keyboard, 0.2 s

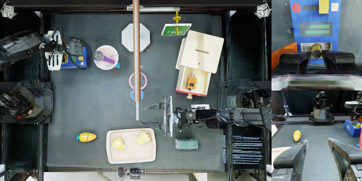R 27 700 -69, -100 0 -1, -1 0 100, 37. L -319 792 178, -1 100 -1, 4 -1 -100, 17. Camera 861, 0 100 4, 100 0 0

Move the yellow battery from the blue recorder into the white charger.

L> r10 x6
